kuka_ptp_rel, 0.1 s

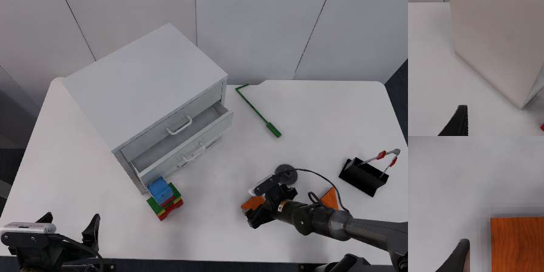R joints 35 83 -16 21 -3 -21, 204 -157 81, 38 33 -86, 57 -82 -5, 98. L joints 1 1 -28 -4 62 3, 113 294 293, 86 -4 -51, -4 -100 1, 99. Camera -11 6 892, 48 0 -88, -1 -100 -1

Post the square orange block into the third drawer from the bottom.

R: PTP_REL {A1 0.60, A2 0.46, A3 0.30, A4 4.73, A5 -0.58, A6 -4.12}
R: GRIP(99.2)
